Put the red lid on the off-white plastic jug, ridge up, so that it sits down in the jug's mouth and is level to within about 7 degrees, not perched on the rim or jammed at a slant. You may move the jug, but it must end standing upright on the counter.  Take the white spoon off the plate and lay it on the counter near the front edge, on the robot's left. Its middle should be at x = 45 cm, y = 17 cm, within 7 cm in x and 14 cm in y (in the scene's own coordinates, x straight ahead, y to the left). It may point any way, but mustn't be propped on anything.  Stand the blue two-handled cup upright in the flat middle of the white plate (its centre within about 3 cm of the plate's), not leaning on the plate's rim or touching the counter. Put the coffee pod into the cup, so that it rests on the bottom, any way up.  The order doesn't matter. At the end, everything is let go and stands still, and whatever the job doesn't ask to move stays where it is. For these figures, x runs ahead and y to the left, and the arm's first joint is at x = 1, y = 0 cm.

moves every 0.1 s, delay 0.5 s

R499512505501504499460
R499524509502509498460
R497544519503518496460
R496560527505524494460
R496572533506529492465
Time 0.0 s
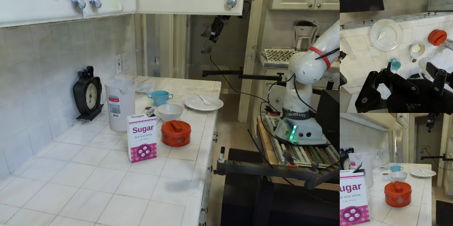C524 R547546561470595488469478407088e677490519

R496578536507531491475
R496580537506533490485
R496579537506533490500
R495579537505532490500
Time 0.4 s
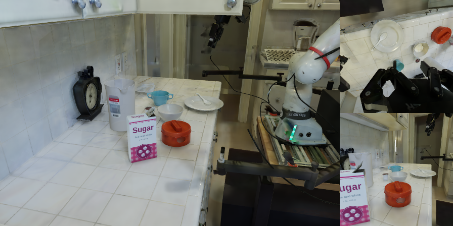C524 R546554563471595491460479411059e675489519

R494579536504531490500
R493575532502527491500
R493571528502522493500
R493558521501515495500
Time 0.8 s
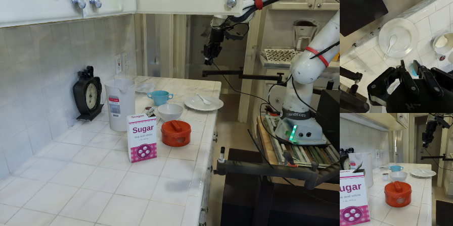C524 R545576572478598503433487427029e664486518

R492545515501510497500
R492530511502505499500
R493519509502503500500
R494509507
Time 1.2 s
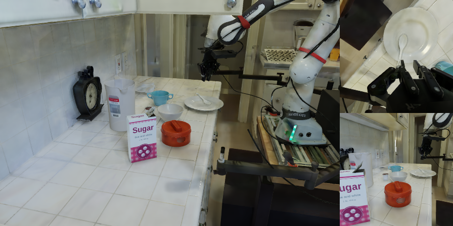C524 R545600580490599510413496450029e646483522

R495502506
R496498506
R496497506
R496497506
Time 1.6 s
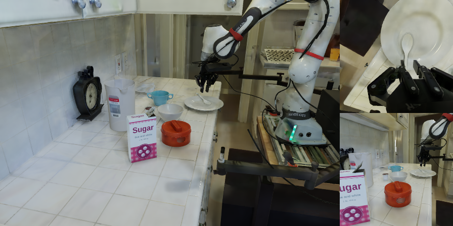C524 R545615583495599511409499459029e634483529

R497498504
R498499503
hold
hold
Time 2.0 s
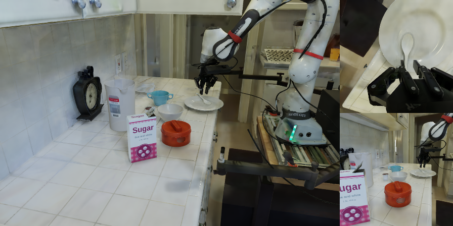C524 R544617584495599511408499460029e631484530

hold
hold
hold
hold
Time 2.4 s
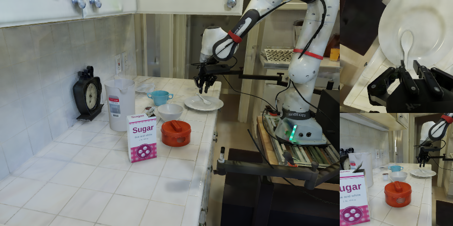C524 R543616585494599512408500460029e631484530

hold
R501510500
R501519500500499499500
R502525500
R502528500
R503524499
R503519499
